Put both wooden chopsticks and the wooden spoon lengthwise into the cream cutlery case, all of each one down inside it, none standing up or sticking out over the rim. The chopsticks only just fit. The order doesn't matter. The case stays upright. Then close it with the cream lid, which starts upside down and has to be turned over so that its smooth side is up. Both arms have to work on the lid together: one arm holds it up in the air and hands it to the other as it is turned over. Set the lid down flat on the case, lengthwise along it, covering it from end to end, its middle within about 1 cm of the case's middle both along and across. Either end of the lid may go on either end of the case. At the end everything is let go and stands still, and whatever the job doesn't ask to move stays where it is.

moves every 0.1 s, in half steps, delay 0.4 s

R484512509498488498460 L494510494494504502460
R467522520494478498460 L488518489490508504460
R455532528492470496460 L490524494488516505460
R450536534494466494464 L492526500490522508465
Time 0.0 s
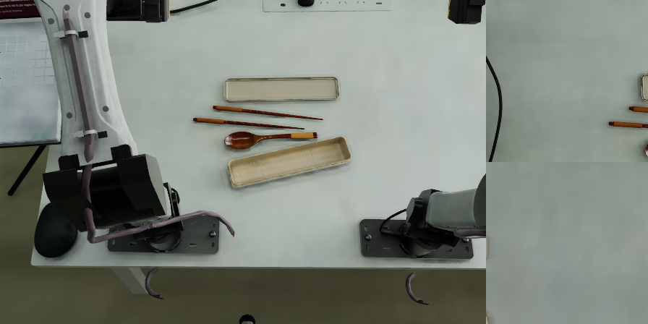C568 R591637369500587550600501498094 L456639369503590544600497498094

R449538528494464494476 L496528502490528508476
R447536523494464494493 L496528502490530508492
R445534521494462494500 L496526502490530506500
R443536521496462494500 L498526502492532506500
R443536519496462494500 L500526502492532504500
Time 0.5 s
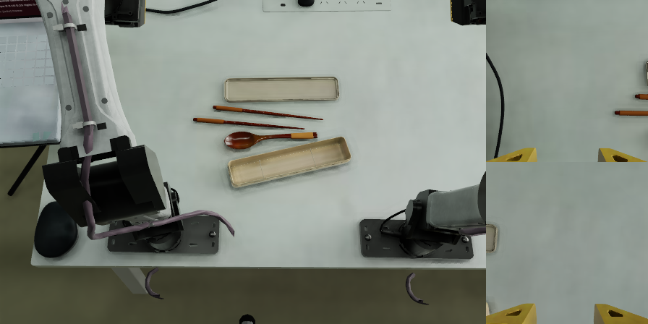C568 R584642372495589545599500512023 L455642368504592538600499492025

R441538515496462494500 L502526502492532504500
R441538513496464494500 L502528502492532502500
R441538509494464494500 L504528502492534502500
R442538505494464494500 L504526502492534500500
R442538505496464494500 L504526500492534500500
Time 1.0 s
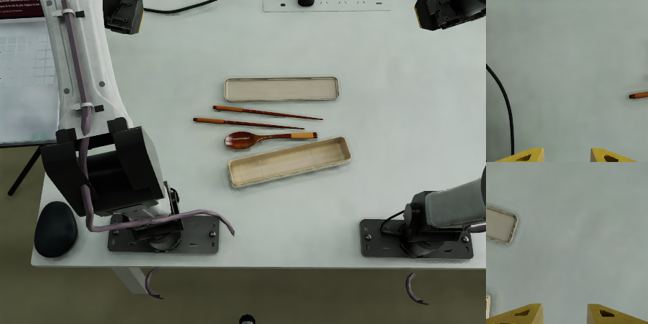C568 R572649376488591539594498535020 L454647369505595532597503475021

R440538503496464494500 L504526500492534500500
R440538499496464494500 L504526500494534498500
R442540497496464494500 L504526500494534498500
R442540493496464494500 L506526500494532498500
R442540491496464494500 L506526500494534498500
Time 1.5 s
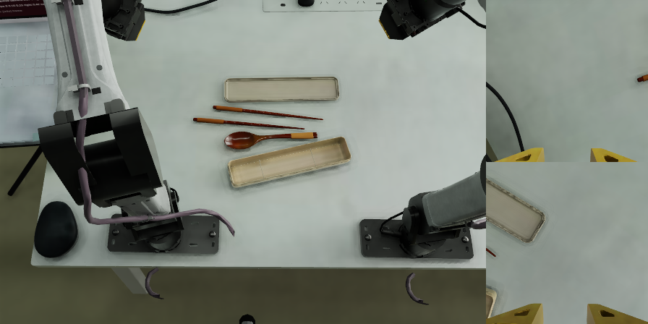C568 R561657377483593532583496555020 L454651369507597525591504458021

R442540489496464494500 L506526500494534496500
R443540487498464494500 L506526498494534496500
R445540485498464494500 L506526498494534494500
R445540481496464494500 L506526498494534494500
R447540479496464494500 L506526498494532494500
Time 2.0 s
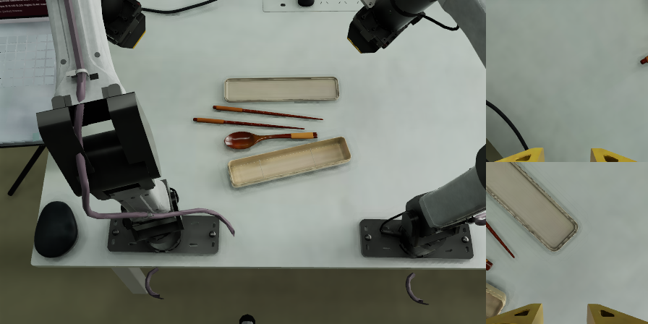C568 R549664375480595524569496573020 L453656369509598519581503442021

R447542477496464494500 L506526496494532494500
R447542475496464494500 L506526496494532492500
R449542474498466494500 L506524496494534492500
R449542472498466496500 L506526496496534492500
R453542468496466494500 L506524496496532490500
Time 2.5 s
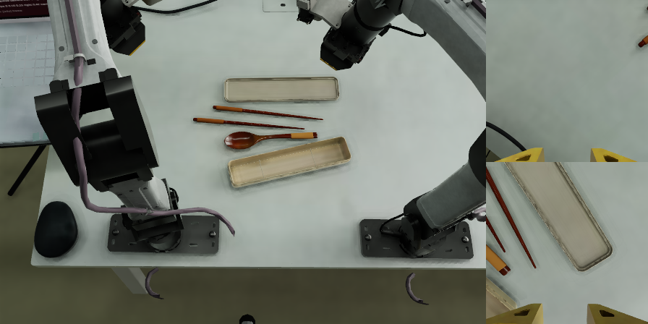C568 R538672372479596517551496586020 L453660369512598513569501428021

R454542466496464494500 L506524494496532490500
R454542464496464494500 L506524496496532490500
R456542462498464496500 L506526494497532488500
R460540462498466496500 L506524494497532488500
R462540462496468494500 L506524492497530488500
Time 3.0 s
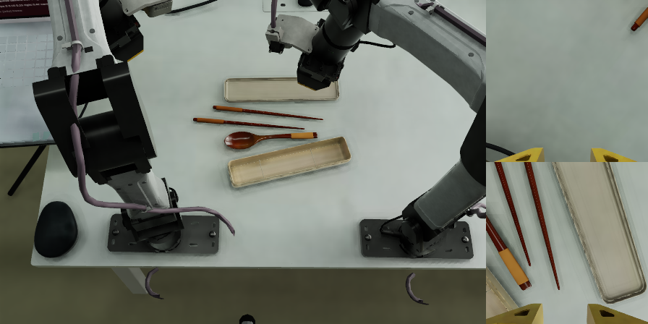C568 R528679365479597510531497595020 L453664368515599507555497416021

R466538464496470496500 L508522492497528488500
R468538466498472496500 L508520492497526488500
R475536469498474496500 L514518503501528488500
R477532473498478496500 L517518511504528490500
R485526481498484498500 L517514511504524490500
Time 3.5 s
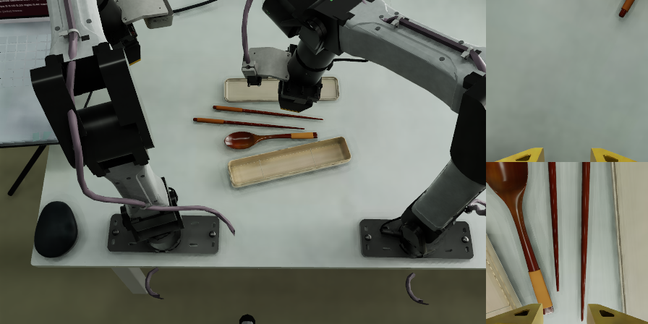C568 R519687358481598503510498599020 L452668367518598500539493408021

R489524487500486498500 L516512507502520490500
R490524490500488500500 L514512507502518490500
R491524488498488498500 L516512507502516490500
R492524490498492498500 L516512507502514490500
R492524492498492500500 L516512507502514490500
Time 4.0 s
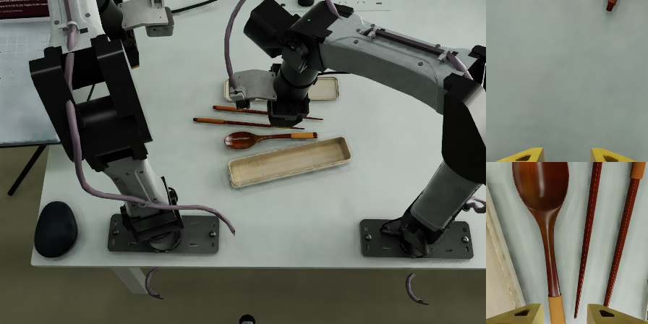C568 R515692352483598500498500600020 L452671367521598497526491404021

R494520494500494500500 L514510507502512492500
R496520494 L514510507502512492500
R494518494 L516510507502512492500
R496516494 L514510507502510492500
R496512496 L514508507502508492500
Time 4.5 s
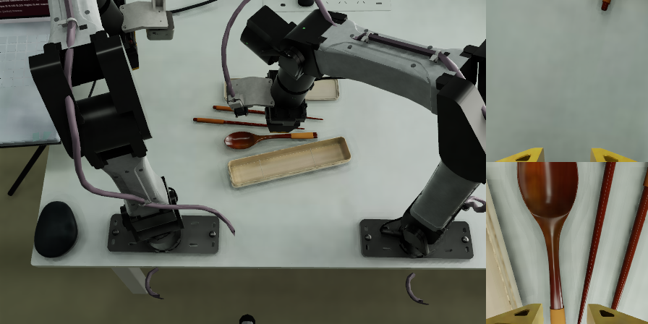C568 R515695351483599499494500600020 L452672367522597495519491402021

R496510496 L512506507502506492500
R494508498 L512506507502504492500
R494508498 L512506507502504492500
R494508498 L512506507502504492500
R494508498 L512506507502504492500
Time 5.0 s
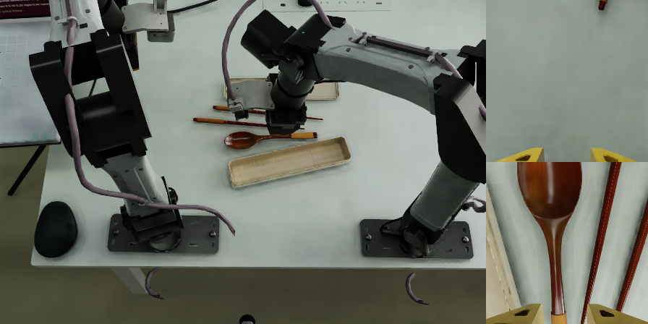C568 R515697351483599499494500600020 L453672367522597494516491402021

R494508498 L512506507502504492500
R496506496 L512506507502504492500
R496504498 L510506504502502494500
R496504498 L508504504
R496504498 L506500502
R496504498 L504500502
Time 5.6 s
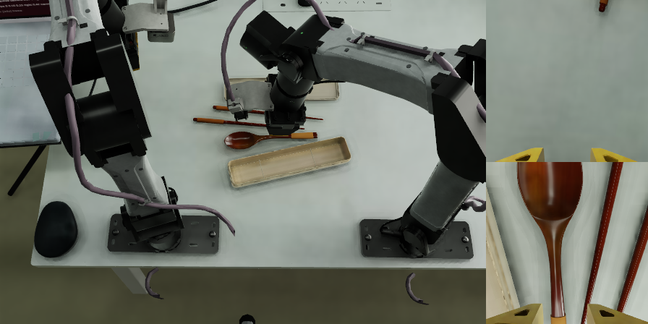C568 R515697351483599499494500600020 L453673367523597495515491401021

R496504498
R498504498
hold
hold
hold
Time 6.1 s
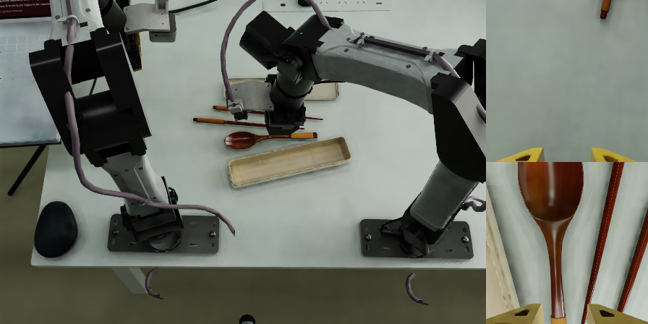C568 R514698351483599499493500600020 L454673368525597495514492401021

R500518496
R500532496
R502540492
R504536492
R504522494
R502518496
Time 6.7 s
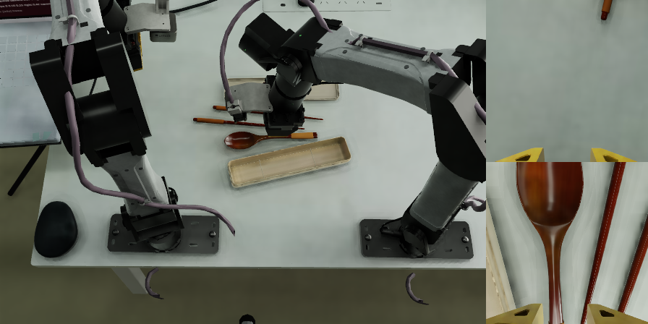C568 R514699351482598500492499600020 L454673368525597495514492401021

R500516498
R502518498
R502518498
R502516498
R500512498
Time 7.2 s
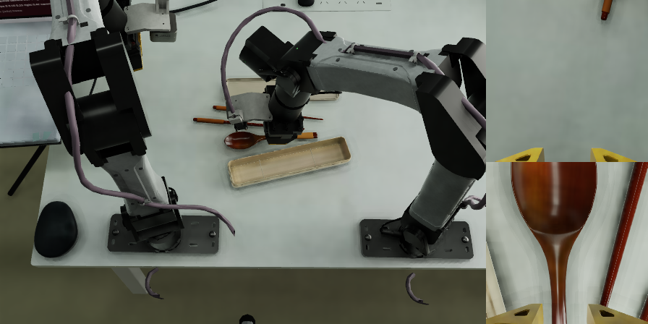C568 R514705350483598499492499600020 L454673368525597495514492401021

R502510498
R500510498
R500506498
R500504498
hold
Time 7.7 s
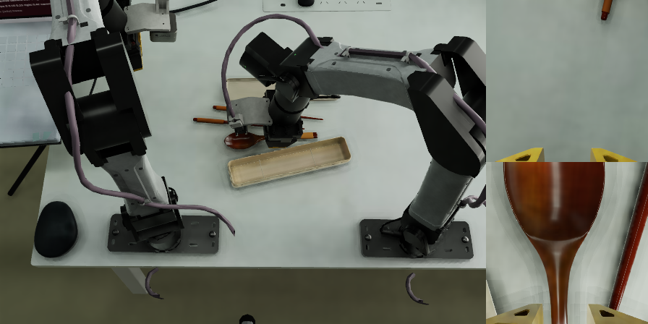C568 R514709350483599499492499600020 L454673368525597495514492401021

hold
R500500500498500500480
R500500500498500500480
R500500500498500500493
R500500500500500500493
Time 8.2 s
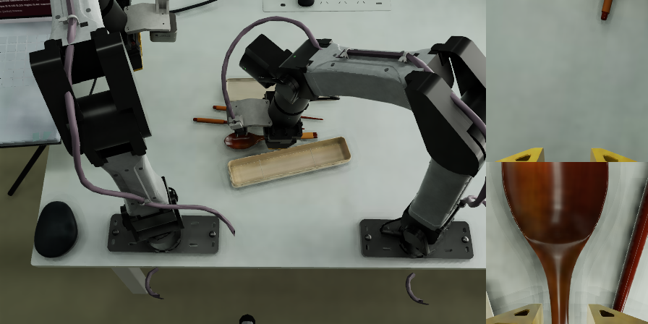C568 R514710350483599499491500600020 L454673368525597495514492401021

R500500500500500500493
R497480512502502504493 L510496492502498506500
R493460524506504508493 L519492487505498514500
R497440528508506510493 L531492483507500516500
R494420532510508510493 L531490481509500516500
R498396534509508512493 L527494485507500514500
R496378534511508515493 L523498487505498512500
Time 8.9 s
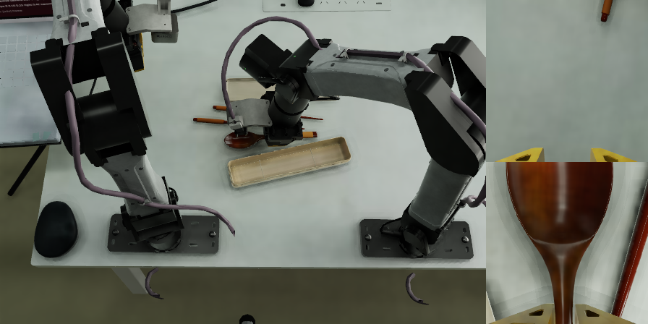C568 R514710350483599499491500600008 L456674368525597495513491401021

R497382530511508515493 L517498489505498512500
R513390525511508515493 L517496489505498512500
R533400520509510514493 L519496489505500512500
R541408518509510514493 L516494491505500512500
R550434510507508512493 L518496491507500512500
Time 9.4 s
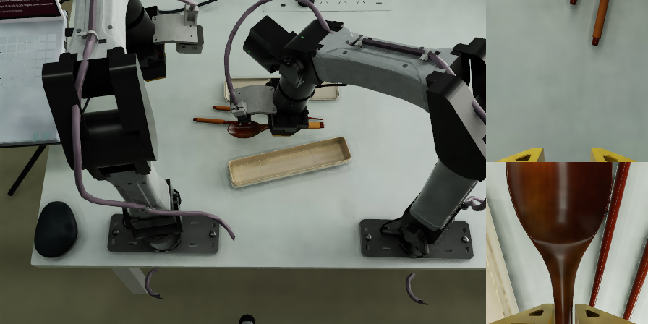C568 R516699351484599499494500600008 L464676366520598496510494401021

R558460501504508510493 L520496493507500512500
R554480495502506506493 L514496491508500510500
R563490489500508504493 L518496493508498510500
R566488491500508508493 L522498491508500510500
R574484496502510510493 L530498491509502512500
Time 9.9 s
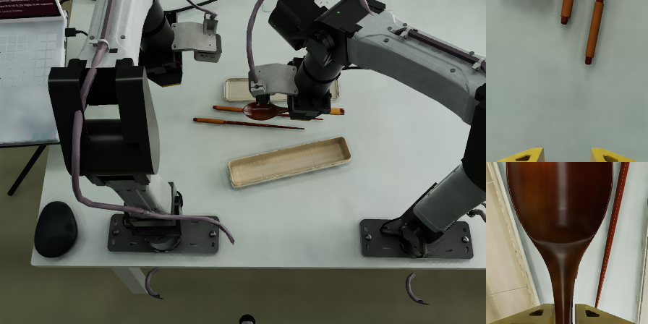C568 R524686353481598502500498600008 L471678364516599496507495400021

R574482494504510510493 L531500489509500512500
R573484489504508510493 L530500491509500512500
R573486487504508508493 L528500491507498512500
R571486489504508508493 L528510493503498514500
R571488487504506508493 L528520493501498514500
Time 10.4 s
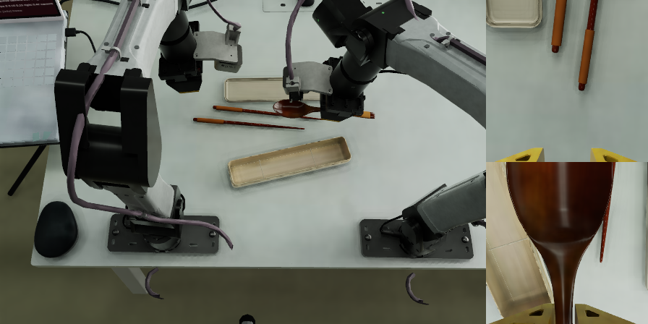C568 R538686352480598502507499600008 L478680362512599497503497400021

R571490485504506510493 L528520495501498516500
R571490483504506510493 L528520493501498516500
R567488483506504510493 L526516495503498514500
R565488483506504508493 L524514497505498514500
R565488483506504508493 L522514499505498514500
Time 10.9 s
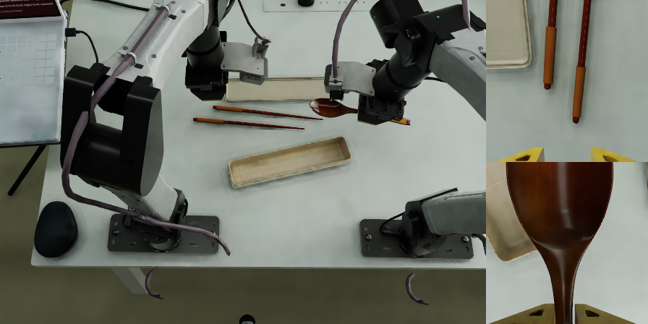C568 R555686351479598504516499599008 L488683360508600498499498400021

R565490483506504508493 L520516499505498514500
R565486491506502508493 L516518501505496512500
R564482501508502508493 L512518501505496512500
R542482506508498506493 L502512504504496510500
R540480506510498504493 L500512504504496510500
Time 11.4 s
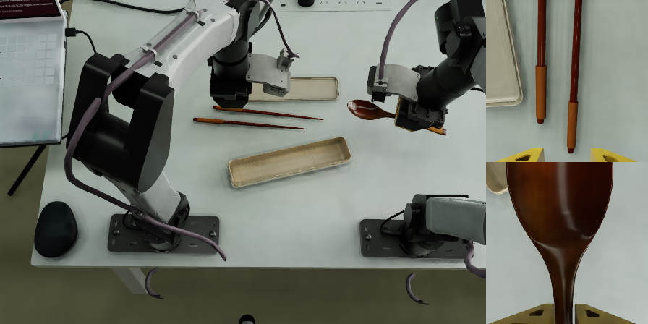C568 R571686348476597506525501597008 L497687358502600499495499400021

R540478502510500504493 L500514506506498510500
R536478504510502504493 L500512504506498508500
R514492505508490504493 L502514502502502506500
R496500504508482504493 L504512500500504502500
R490504504506480504493 L506514498500508502500
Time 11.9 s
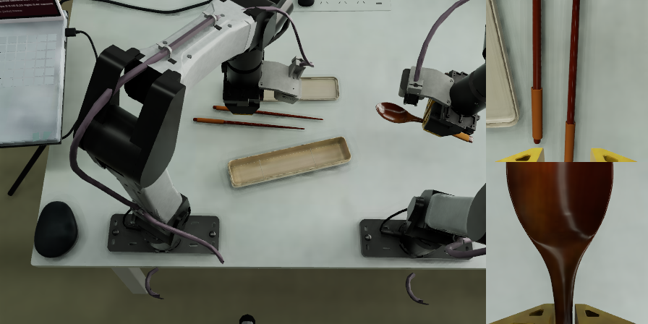C568 R582686346473596506529502596008 L501690357499600499495499400021

R490504500504486504493 L502508498500506502500
R492506500504486504493 L502510500
R492506500504484504493 L500514502
R492508502504484504493 L500516500
R492510502504486506493 L498514500
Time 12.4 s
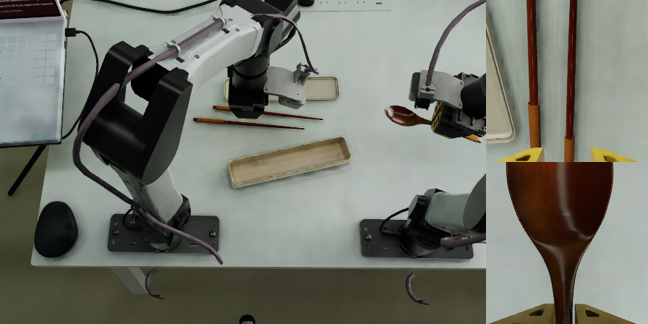C568 R585686346472596505524502597008 L503693356499600499494499400021

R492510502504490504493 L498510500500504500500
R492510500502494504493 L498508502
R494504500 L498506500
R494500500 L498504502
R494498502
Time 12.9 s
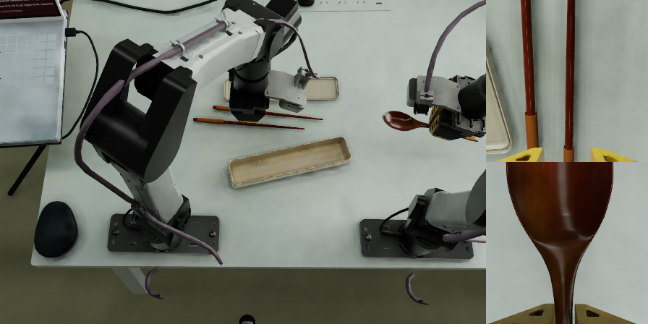C568 R585689346470595503515502599008 L503695356499600499493499400021

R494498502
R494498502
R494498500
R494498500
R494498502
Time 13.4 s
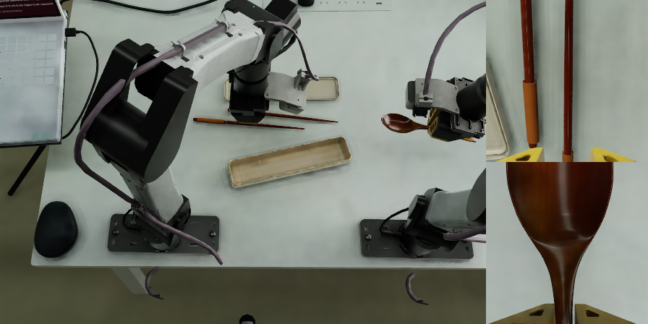C568 R584690346470595502513502599008 L503696356499600499493499400021

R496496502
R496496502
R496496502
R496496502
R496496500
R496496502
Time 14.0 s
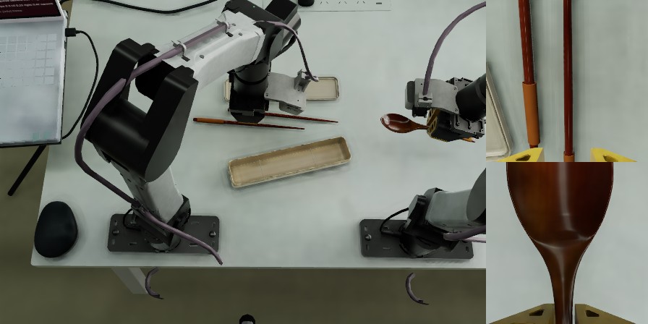C568 R584690346470595502513502599008 L503696356499600499491499400021

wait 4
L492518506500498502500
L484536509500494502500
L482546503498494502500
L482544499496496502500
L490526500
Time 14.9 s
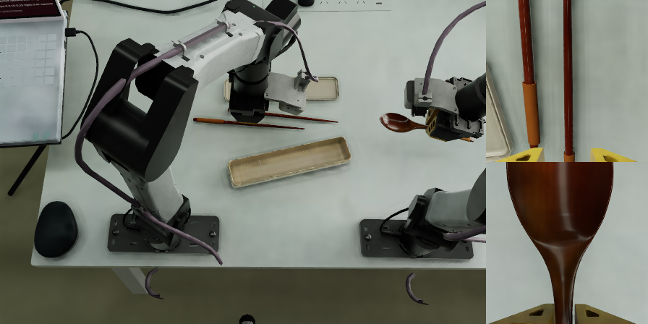C568 R584690346469595503513502599008 L503696356499600499491499400021

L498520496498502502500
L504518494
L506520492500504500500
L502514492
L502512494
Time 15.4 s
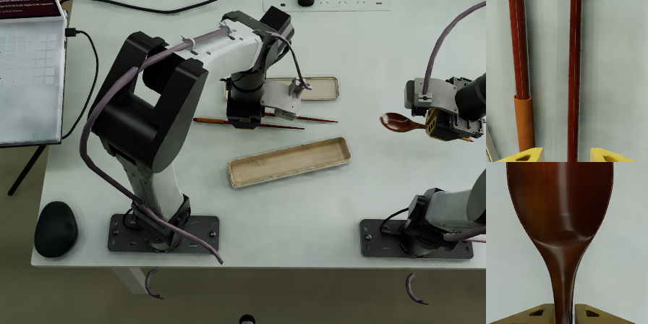C568 R584690346469595503513501599008 L502704357498600499493498400021

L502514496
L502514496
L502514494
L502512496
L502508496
